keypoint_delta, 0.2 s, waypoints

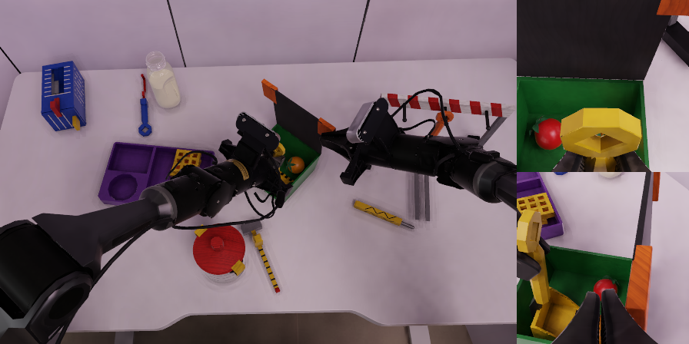R 102 679 393, -77 47 44, 50 1 86, 0. L 9 722 381, 49 65 58, 77 -1 -64, 14. Camera 850, -3 90 44, 100 3 0

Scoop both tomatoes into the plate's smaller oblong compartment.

L505508500491500509512499491
